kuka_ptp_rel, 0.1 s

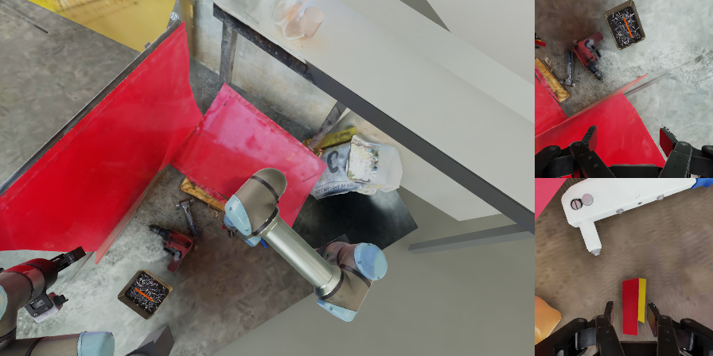R joints 114 -8 109 -191 -90 -51, 352 -95 24, 0 0 -100, -97 25 0, 45. L joints 66 -114 134 -126 -83 -28, 395 409 636, 28 1 -96, -11 99 -2, 77. Camera 228 62 1422, 20 -32 -93, -43 -88 21

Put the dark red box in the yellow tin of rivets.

R: PTP_REL {A1 -0.01, A2 0.12, A3 -0.10, A4 -0.02, A5 0.00, A6 -0.01}
R: GRIP(44.5)
L: GRIP(77.7)
